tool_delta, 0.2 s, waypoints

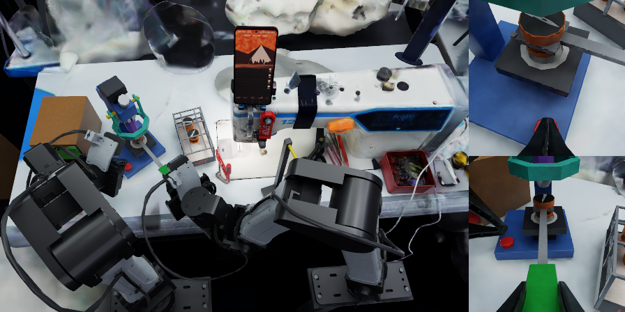R -142 737 345, -62 28 73, 76 0 65, 22. L -267 769 393, 34 64 68, 90 0 -45, 0. Camera 826, 0 88 47, 100 0 0

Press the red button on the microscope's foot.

R499501499499499500478
